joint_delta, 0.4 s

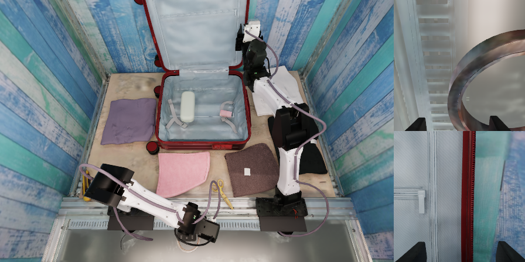R joints 16 122 106 29 15 -8, 634 -169 391, 98 1 22, -1 -100 8, 44. L joints -109 93 53 -55 1 -18, -79 77 37, 2 8 -100, -100 0 -2, 39. Camera -170 18 947, 50 2 -87, 0 -100 -2

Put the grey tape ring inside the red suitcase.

R500500500500500500499 L505516478539503506499
